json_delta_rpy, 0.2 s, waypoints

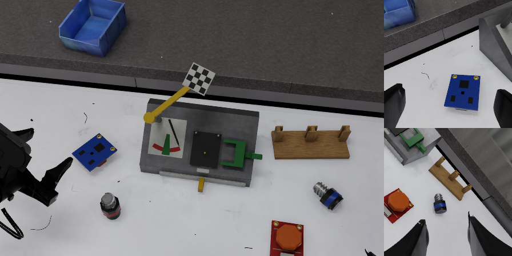R 218 -237 205, 88 22 -42, 46 -60 65, 35. L 356 269 149, 87 -27 -42, -39 -89 -24, 80. Camera 18 -46 758, 57 10 -81, 18 -98 0

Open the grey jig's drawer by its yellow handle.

{"right": {"position": {"x": 14.4, "y": 7.1, "z": 7.7}, "rotation": {"roll": -7.3, "pitch": 1.0, "yaw": 3.4}, "grip": 0.34}, "left": {"position": {"x": 29.8, "y": -4.4, "z": -11.6}, "rotation": {"roll": -2.5, "pitch": 0.2, "yaw": -4.4}}}
